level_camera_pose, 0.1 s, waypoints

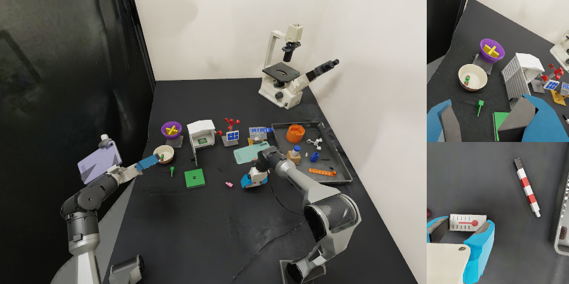R 174 834 466, -5 97 24, 98 0 20, 72. L -262 589 444, 16 47 87, 88 -46 8, 126. Camera 858, -1 75 66, 100 1 0
R544709367495597524598500520072 L435647361516547587588454508126

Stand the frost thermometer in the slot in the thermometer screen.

R543703367495596527598500520064 L435647361517547587588454508126
